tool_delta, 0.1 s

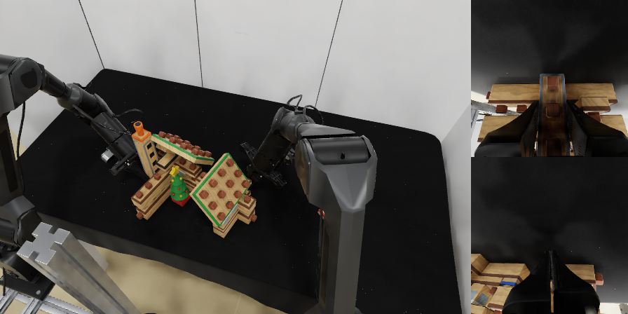R 43 692 485, -35 94 -4, 67 22 -71, 0. L -224 687 509, 60 70 -39, 54 0 84, 31. Camera 736, 0 77 63, 100 0 0

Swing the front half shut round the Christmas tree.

L500501500500500500469
